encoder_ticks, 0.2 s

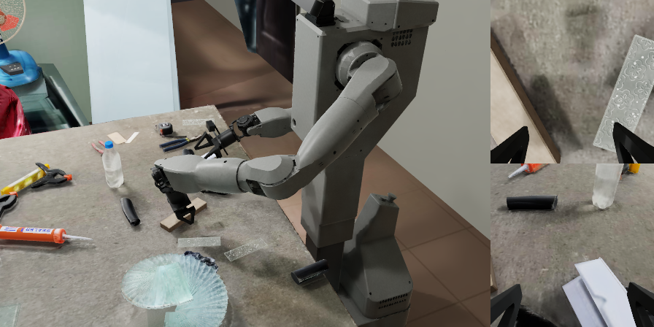R joints 32 -4 -3 125 -4 -27 0, 437 -247 125, 91 1 -41, 1 -100 2, 89. L joints 65 24 -91 -71 -9 -40 81, 566 30 72, -31 -3 -95, -6 100 -1, 71. Camera 874 1507 1312, -27 -78 -56, -94 33 0
2410,1998,2013,3467,2004,1736,2053,89,2792,2320,1013,1243,1942,1592,2971,71

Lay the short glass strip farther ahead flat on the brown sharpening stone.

2408,1999,2014,3469,2005,1733,2052,89,2795,2360,1002,1193,1866,1519,2939,72
